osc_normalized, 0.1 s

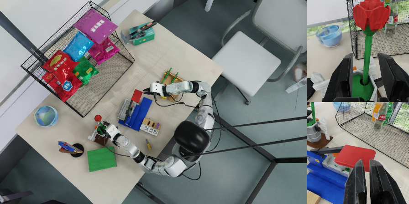R 358 -93 228, 77 52 -38, 60 -79 12, 7. L 444 186 172, 99 -3 -15, -5 -99 -15, 29. Camera 93 189 1331, 17 -23 -96, -80 -60 0

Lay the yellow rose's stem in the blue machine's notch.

[-0.078, -0.070, 0.006, -0.082, -0.015, 0.017, 0.82, -0.059, -0.014, -0.003, 0.005, -0.012, -0.040, 0.28]
